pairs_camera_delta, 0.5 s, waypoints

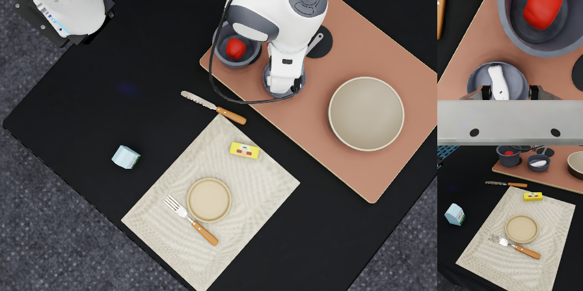R 148 -222 783, 1 8 100, 7 -99 8, 49. Camera 880, -1 -9 -100

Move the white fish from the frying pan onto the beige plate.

position x=+34 y=+22 z=+18 rotation rx=-0.2 ry=-0.7 rz=-7.0 grip=-1
